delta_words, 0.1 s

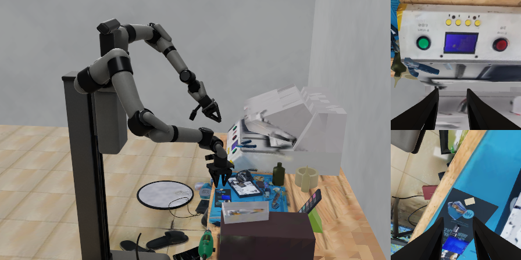R 103 847 1651, -1 100 0, 91 1 41, 33. L 113 669 1984, 61 79 -5, 7 0 100, 32. Camera 889, 0 34 94, 100 0 0

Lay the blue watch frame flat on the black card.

R left 6 up 50 near 23 tipaway 0 open 1 L open 1
